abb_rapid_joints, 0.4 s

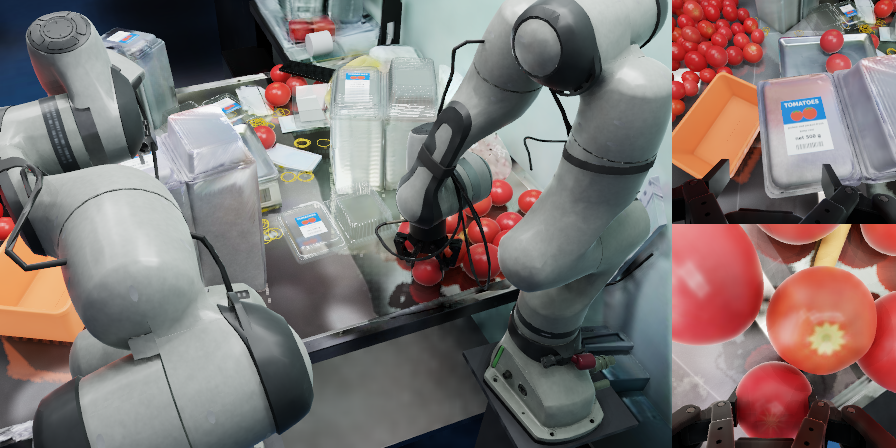R joints 9 -2 9 -169 3 159 49, 272 -216 21, -14 -5 -99, -57 -82 12, 57. L joints 5 -63 4 -161 1 127 7, 353 350 390, 49 0 -87, -1 -100 -1, 88. Camera -538 251 1007, 70 -22 -68, -31 -95 0
T_ROB_R: MoveAbsJ [9.2,-1.7,9.0,-168.9,3.0,159.3,49.5], vmax, fine, tool0;
T_ROB_R: g_MoveTo 56.6;
T_ROB_L: MoveAbsJ [4.9,-63.0,4.0,-160.8,0.8,126.7,7.0], vmax, fine, tool0;
T_ROB_L: g_MoveTo 88.1;

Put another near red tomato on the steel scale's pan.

T_ROB_R: MoveAbsJ [10.7,-17.5,9.4,-169.3,6.5,143.9,48.0], vmax, fine, tool0;
T_ROB_R: g_MoveTo 16.4;
T_ROB_L: g_MoveTo 88.2;
